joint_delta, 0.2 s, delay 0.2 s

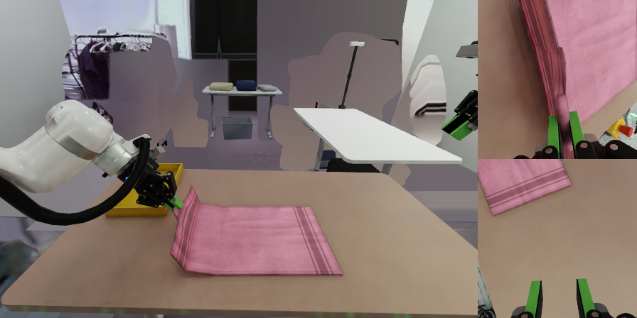R joints 22 -35 -32 -125 10 101 -75, 416 -446 344, 17 44 -88, 93 -36 0, 35. L joints -11 -13 4 -145 -50 125 29, 425 226 114, -1 -65 -76, 0 -76 65, 12. Camera -46 64 498, 89 -2 -45, -1 -100 2

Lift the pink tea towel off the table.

R500500500500500500500501 L512564535486458517614488
